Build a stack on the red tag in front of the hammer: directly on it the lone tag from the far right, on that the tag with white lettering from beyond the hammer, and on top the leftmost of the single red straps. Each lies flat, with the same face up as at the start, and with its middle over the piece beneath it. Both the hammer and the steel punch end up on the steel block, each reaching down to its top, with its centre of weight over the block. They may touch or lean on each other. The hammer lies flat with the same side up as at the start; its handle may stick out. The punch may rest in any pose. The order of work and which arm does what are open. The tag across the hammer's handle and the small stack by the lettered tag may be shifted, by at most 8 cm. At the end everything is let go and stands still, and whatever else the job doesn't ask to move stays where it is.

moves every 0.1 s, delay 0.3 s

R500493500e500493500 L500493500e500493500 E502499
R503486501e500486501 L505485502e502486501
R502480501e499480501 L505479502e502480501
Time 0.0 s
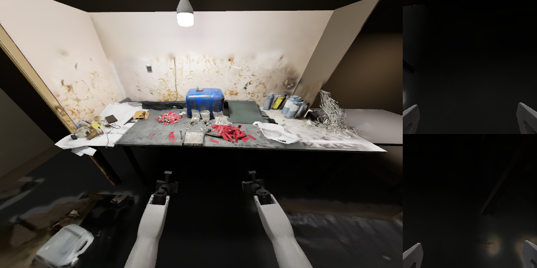C535 R586686367507560579598483504089e583655215 L443686363493561579599513499090e452655212 E500536

R501478501e499478501 L504477501e501478501
R501477501e500478501 L503477501e501478501
R501477500e500478501 L503477501e501478501
R502478500e500477500 L504476501e501477501
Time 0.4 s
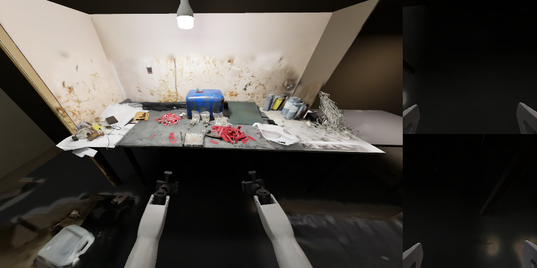C536 R589688365509560579599483502089e583658213 L445689364494562579599513497090e452658213 E500536

R502477501e499477501 L504476501e501477501
R502477501e499477501 L504476502e501477501
R501477501e500477501 L504476502e501477501
R501478500e500477500 L503476501e501477501
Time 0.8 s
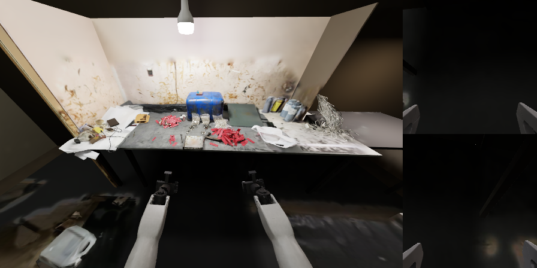C535 R586686365509560579599483501089e579656213 L442686365495562579599513497090e448656214 E500536

R502478500e499477500 L503476501e501477501
R502478500e499477501 L504476501e501477501
R501478501e500477501 L504476501e501478501
R501478501e500478501 L503476501e501478501
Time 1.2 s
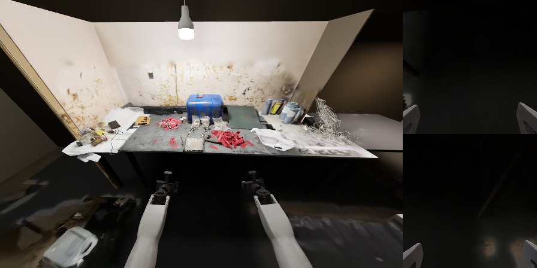C536 R588687362509560579599483502089e581657210 L444688362494562579599513497090e450657210 E500536

R501478501e499478501 L503476502e501478501
R501478500e499477500 L504476502e501477501
R501477500e499477500 L504476501e501477501
R501478500e499477500 L504476501e501477501
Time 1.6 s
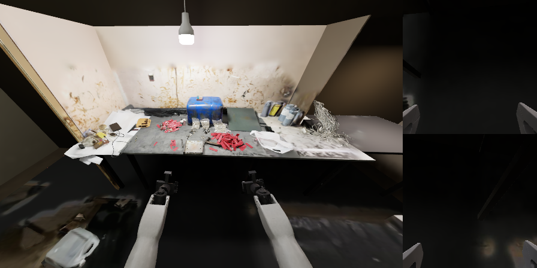C535 R586686365509560579599483502089e580656214 L443687365494561579599513497090e448656214 E500536

R501478501e500477501 L503477501e501477501
R501478501e500477501 L503477501e501477501
R501477500e499477501 L504476501e502477501
R502477500e499477500 L504476501e502477501
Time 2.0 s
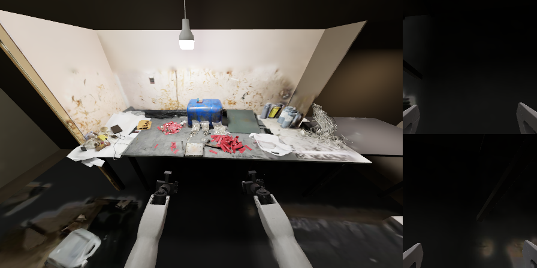C535 R584685364509560579599483502089e578655212 L440686363494561579599513497090e447655212 E500536

R501478500e499477501 L504477501e501478501
R501478501e500478501 L503477501e501478501
R501478501e500478501 L504477501e501478501
R501478501e499477501 L504476502e501477501
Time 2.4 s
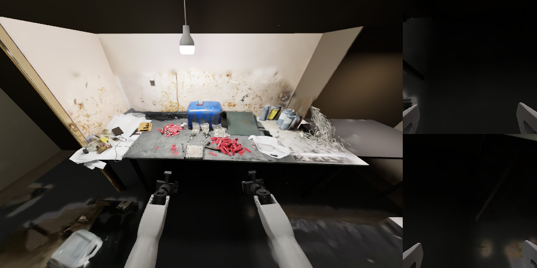C536 R587686365508560579599483503089e582656214 L443687364494561579599513498090e450656212 E500536

R502478500e499477500 L504476501e501477501
R501478500e499477500 L503476501e501477501
R501478500e500477501 L504477501e501477501
R501478501e500477501 L504476501e501477501
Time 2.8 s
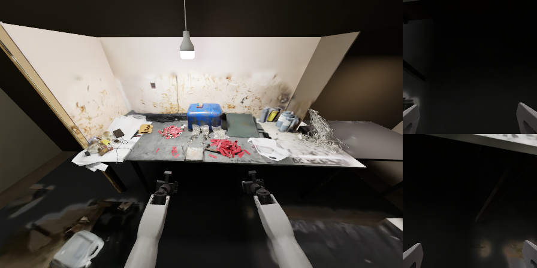C536 R584685366509560579599483501089e576655214 L440685366495561579599513496090e445655215 E500536

R501477501e499477501 L503476501e501477501
R502477501e499477501 L504477501e501477501
R501478500e500477500 L504477501e501477501
R501478500e500477500 L503476501e501478501
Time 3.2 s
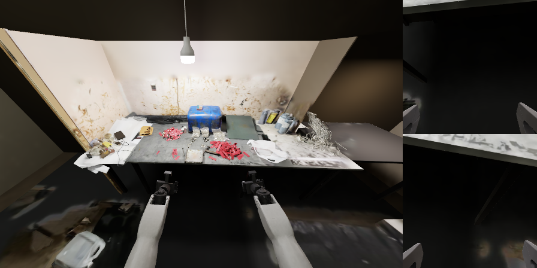C535 R585683371509560579599483502089e579653219 L441684370494561579599513497090e448653219 E500536

R501478500e499478500 L504476501e501478501
R502478501e499478501 L504477501e501478501
R501478500e499477501 L503477502e501477501
R501477500e500477501 L504476502e501477501
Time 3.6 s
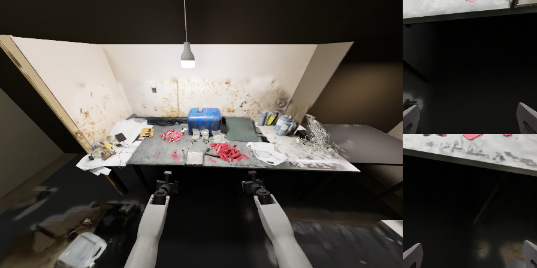C536 R585685359508560579599483502089e580656207 L442686358494561579599513498090e448656206 E500536

R501478500e500477501 L504476501e502477501
R501478501e499477501 L503476501e501477501
R501478501e499477501 L504477501e501477501
R501477501e500477501 L504476501e501477501
